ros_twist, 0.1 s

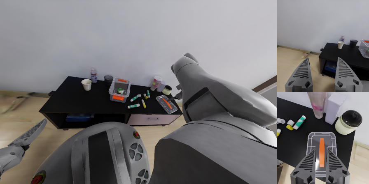R 308 -712 352, 34 3 -94, 6 -100 0, 47. L 327 259 434, 92 1 -39, 1 -100 0, 119. Base. Head -31 48. Camera 44 -7 873, 56 -50 -66, -43 -86 28

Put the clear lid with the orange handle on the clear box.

right_twist: {linear: {x: -0.006, y: -0.004, z: -0.109}, angular: {x: 0.00, y: 0.02, z: 0.00}}
right_gripper: {position: 0.048}
left_twist: {linear: {x: 0.000, y: 0.000, z: 0.000}, angular: {x: 0.00, y: 0.00, z: 0.00}}
left_gripper: {position: 0.119}
cmd_vel: {linear: {x: 0.000, y: 0.000}, angular: {z: 0.00}}
head: {pan: 0.00, tilt: 0.00}
